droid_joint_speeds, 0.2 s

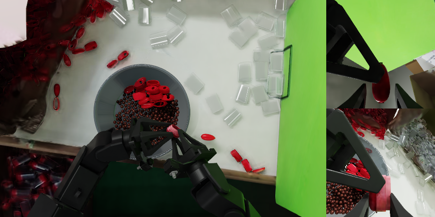R joints -38 20 34 -98 -14 19 51, 553 -59 239, 79 44 -43, 62 -60 51, 23. L joints 51 -15 -57 51 -65 42 33, 567 -34 238, 22 -96 19, 63 -1 -78, 32. Camera 563 -22 1298, 6 0 -100, -2 -100 0

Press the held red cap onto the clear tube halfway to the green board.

[0.00, 0.00, 0.00, 0.00, 0.00, 0.00, 0.00, 0.82, -0.02, 0.01, -0.01, 0.00, -0.03, 0.01, -0.04, 0.69]
